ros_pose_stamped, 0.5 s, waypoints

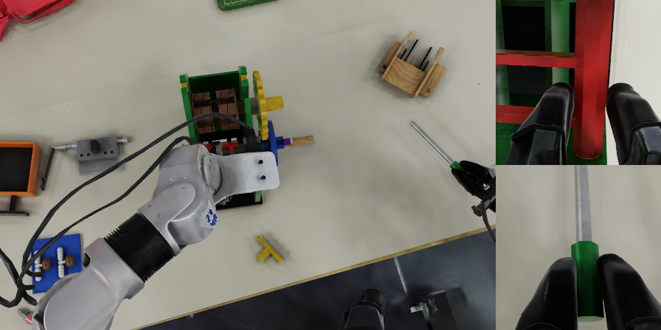R 246 -345 41, 77 35 -53, 41 -91 -1, 13. L 307 23 116, 7 -21 -98, -99 14 -10, 15. Camera 149 32 835, 24 -7 -97, -27 -96 0
right_pose: {position: {x: 0.2463, y: -0.3449, z: 0.0414}, orientation: {x: -0.855, y: -0.182, z: -0.474, w: 0.104}}
right_gripper: {position: 0.0127}
left_pose: {position: {x: 0.3067, y: 0.0226, z: 0.1165}, orientation: {x: 0.649, y: -0.753, z: 0.104, w: 0.041}}
left_gripper: {position: 0.0151}

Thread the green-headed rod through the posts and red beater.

right_pose: {position: {x: 0.2483, y: -0.3464, z: 0.0451}, orientation: {x: -0.854, y: -0.178, z: -0.477, w: 0.105}}
right_gripper: {position: 0.0000}
left_pose: {position: {x: 0.3069, y: 0.0228, z: 0.1167}, orientation: {x: 0.649, y: -0.752, z: 0.103, w: 0.041}}
left_gripper: {position: 0.0000}
